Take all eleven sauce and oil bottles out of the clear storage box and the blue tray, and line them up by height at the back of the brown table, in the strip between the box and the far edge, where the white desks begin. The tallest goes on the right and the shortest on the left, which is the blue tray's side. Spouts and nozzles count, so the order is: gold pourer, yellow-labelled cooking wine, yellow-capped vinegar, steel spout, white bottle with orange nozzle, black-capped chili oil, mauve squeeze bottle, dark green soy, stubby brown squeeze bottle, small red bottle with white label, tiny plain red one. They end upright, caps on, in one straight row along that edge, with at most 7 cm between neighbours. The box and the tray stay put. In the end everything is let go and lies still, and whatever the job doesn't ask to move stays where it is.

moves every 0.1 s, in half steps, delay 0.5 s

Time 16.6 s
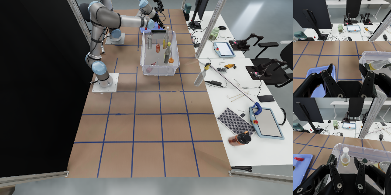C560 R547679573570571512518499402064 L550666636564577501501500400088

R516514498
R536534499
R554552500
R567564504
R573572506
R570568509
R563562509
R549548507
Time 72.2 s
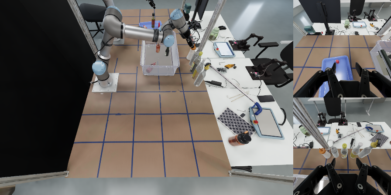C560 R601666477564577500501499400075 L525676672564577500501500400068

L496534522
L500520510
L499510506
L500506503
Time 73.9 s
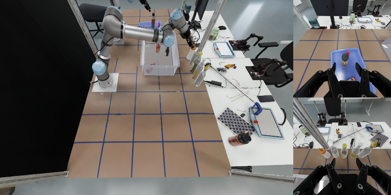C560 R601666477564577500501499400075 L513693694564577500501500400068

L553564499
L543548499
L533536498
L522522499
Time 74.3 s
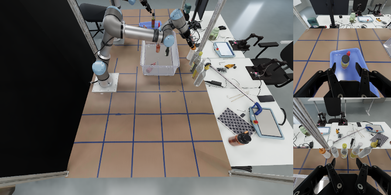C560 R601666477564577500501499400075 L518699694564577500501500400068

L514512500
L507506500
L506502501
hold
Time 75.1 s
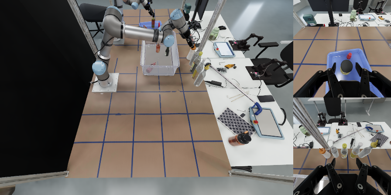C560 R601666477564577500501499400075 L526709693564577500501500400068

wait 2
L499500498500500500460
L499500498500500500460
L499500498500500500460
L497498500
L497498500500500500460
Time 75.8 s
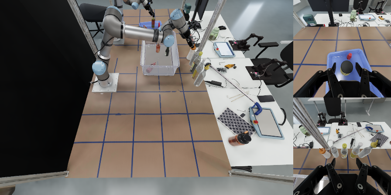C560 R601666477564577500501499400075 L526709694564577500501500400068

L497498500500500500460
L497500500500500500467
L500500500500500500467
L501500502500500500467
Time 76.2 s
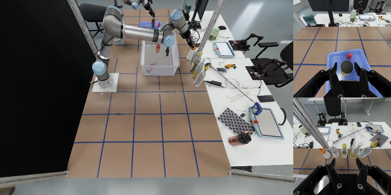C560 R601666477564577500501499400075 L526709694564577500501500400046

hold
hold
L501486502
L503472500
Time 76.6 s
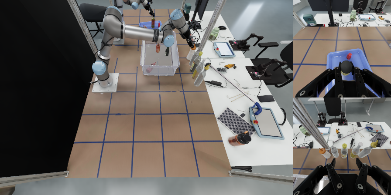C560 R601666477564577500501499400075 L526709693564577500501500400033

L508436494
L513402488
L539368465500502500490
L564344442
L596350411500504500490
L623364387
L645396366500506500490
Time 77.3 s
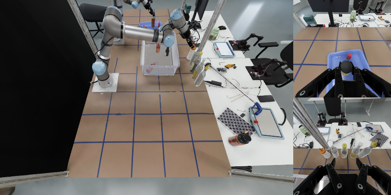C560 R601666477564577500501499400075 L526706693564577500501500400033

L660422353500506500490
L669454344500506500490
L675474340500506500490
L676490334500506500490
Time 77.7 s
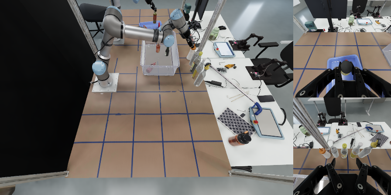C560 R601666477564577500501499400075 L533690688564577500500500400033

L676500330500508500490
L669508324500508500490
L666512319500508500490
L658516312500508500490
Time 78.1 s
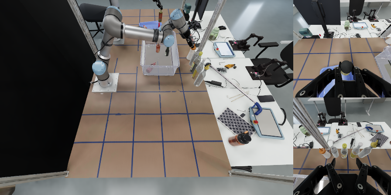C560 R601666477564577500501499400075 L551679671564577498498500400033

L653518309500508500490
L644522303500508500490
L639524299500508500490
L630528293500508500490
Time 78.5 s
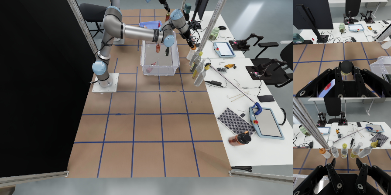C560 R601666477564577500501499400075 L572678652564577496495500400033

L623530291500506500490
L614534285500506500490
L607536283500506500490
L602540279500506500490
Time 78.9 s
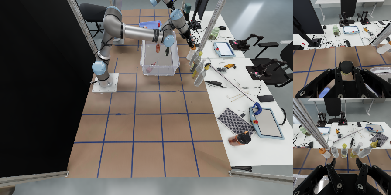C560 R601666477564577500501499400075 L591680630563577494491500400033

L598542280500506500490
L595550279500506500490
L592556279
L586568291500506500490
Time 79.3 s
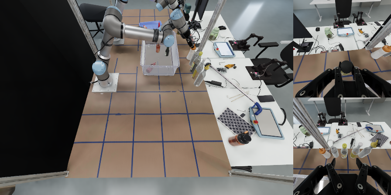C560 R601666477564577500501499400075 L606684605563577492488500401033

L581580301
L564586339
L550588371
L531576413
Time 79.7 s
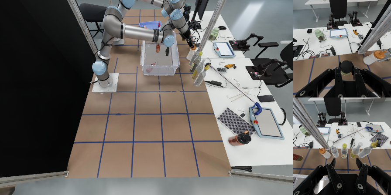C560 R601666477564577500501499400075 L618688579563577491486500401033

L519564444
L509544469
L506528484
L503516490
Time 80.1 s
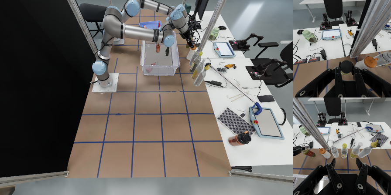C560 R601666477564577500501499400075 L629698554563577489484500401033

L501508494
L501504494
L500502497
hold
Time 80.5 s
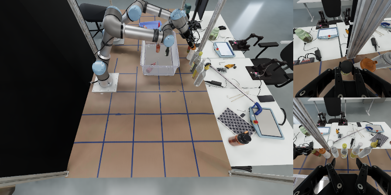C560 R601666477564577500501499400075 L631705548563577489483500401033

hold
hold
hold
L500506500
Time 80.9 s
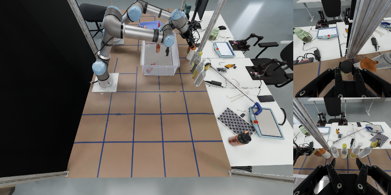C560 R601666477564577500501499400075 L632706548563577489483500401033

L500512500
L500518500
L500524500
L498524501
L498522501
L498516501
L498512501
L498508501
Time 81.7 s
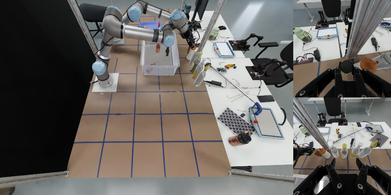C560 R601666477564577500501499400075 L632707547563577489483500401033

L498506501
L498504501
hold
hold
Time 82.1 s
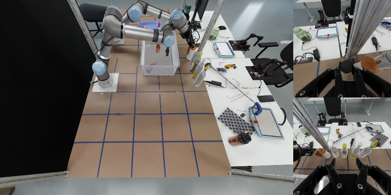C560 R601666477564577500501499400075 L632709547563577489483500401033

hold
hold
L500500500500500500522
L500500500500500500522
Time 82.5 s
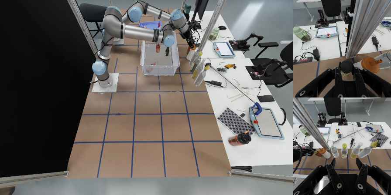C560 R601666477564577500501499400075 L632710547563577489483500401033

L500500500500500500522
L500500500500500500522
L500500500500500500522
L500498500500500500508
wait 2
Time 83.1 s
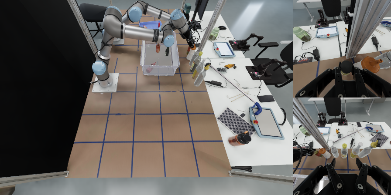C560 R601666477564577500501499400075 L632710547563577489483500401033

L491488501500500500533
L482478503500500500533
L460450506498500501533
L441422510500498503533
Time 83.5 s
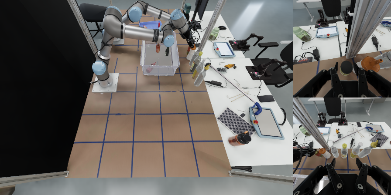C560 R601666477564577500501499400075 L632710547563577489483500401055

L405418494493492515525
L374424479489484525510
L339446453480472541500
L311466429475464555500
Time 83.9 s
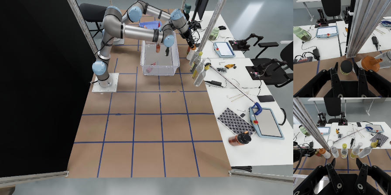C560 R601666477564577500501499400075 L631710548563577489483500401058

L294484412470454568500
L284496401467448578500
L279506395464444587500
L275512393462440594500
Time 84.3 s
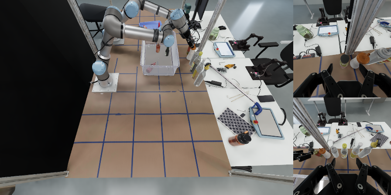C560 R601666477564577500501499400075 L621701548559580490486497401088

L277516392460436598500
L277518389458434599500
L280524389458434599500
L280530389458436599500
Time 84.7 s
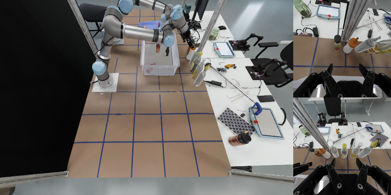C560 R601666477564577500501499400075 L594700536534593487510483402087

L283544390460438595500
L289554391462442591500
L307574395467448581500
L324590399471454573500
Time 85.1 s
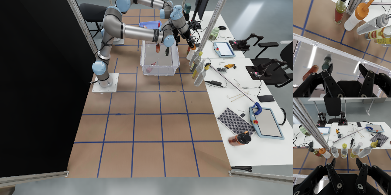C560 R601666477564577500501499400075 L568703523500597474543477413087

L362600417476464556500
L392606432481472543500
L428592451488482528500
L453580465493490517500
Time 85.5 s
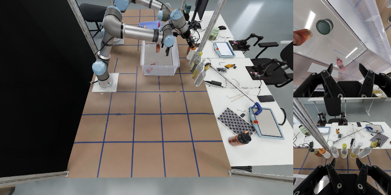C560 R601666477564577500501499400075 L542709510473585455571486431087

L472554478497494510500
L483534487
L491518494
L495510496
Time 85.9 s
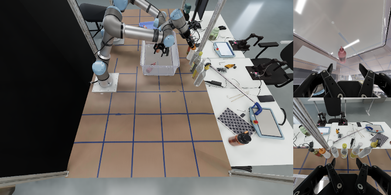C560 R601666477564577500501499400075 L527719501463574444581497442087

L498506497
L499504498
hold
hold
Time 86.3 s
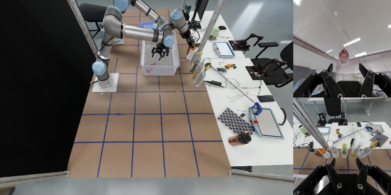C560 R601666477564577500501499400075 L523727498461570441583500445087

hold
hold
hold
L495506496
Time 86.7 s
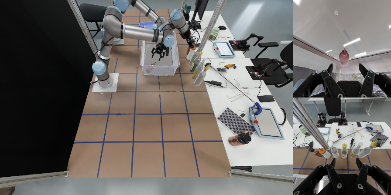C560 R601666477564577500501499400075 L523727498461570441583500445087

L490514490
L477534475
L468552462500502500500
L462564451
L458570444
L462566446
L465560451
L473546463
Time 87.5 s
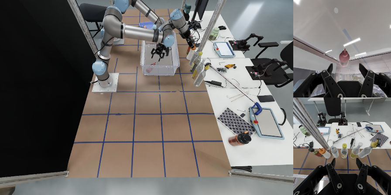C560 R601666477564577500501499400075 L521729497461570441583500445087

L479534471
L487522482
L492514489
L497508495
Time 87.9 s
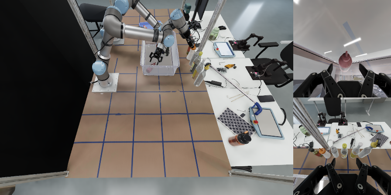C560 R601666477564577500501499400075 L517737490460570441583500444087

L498504497
hold
hold
hold
